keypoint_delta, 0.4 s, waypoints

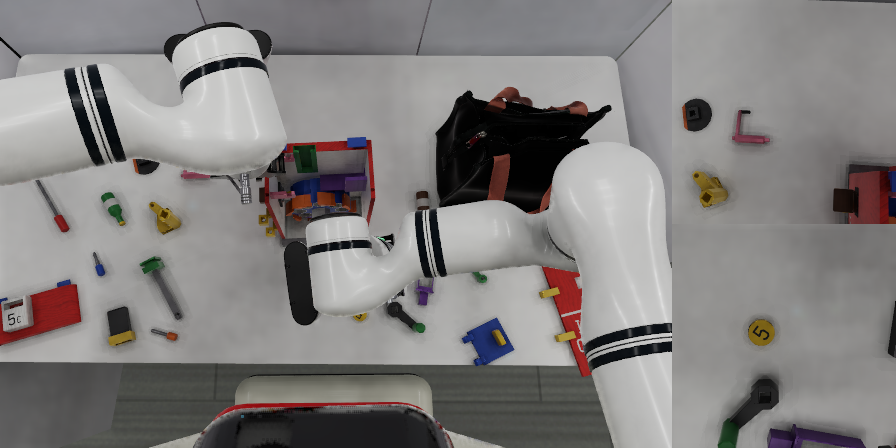R 89 748 129, 27 95 13, -15 -9 98, 24. L -114 607 228, -13 97 19, 99 11 10, 15. Camera 866, 0 97 25, 100 0 0

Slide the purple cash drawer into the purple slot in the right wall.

R524491494512496502472507496 L500500500500500500500500500
